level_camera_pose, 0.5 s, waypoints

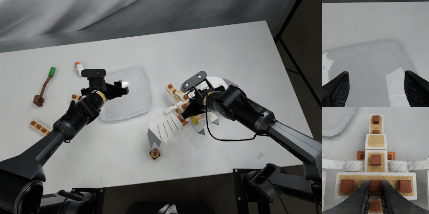R 75 665 306, -29 86 41, 82 1 57, 13. L -219 678 392, 11 64 76, 99 -10 -6, 59. Camera 840, -5 92 40, 100 6 0
R519666327471586541582501557013 L445669348511564576599490494059

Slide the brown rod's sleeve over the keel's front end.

R519667326471587540582501557000 L406675357466574558581492558059
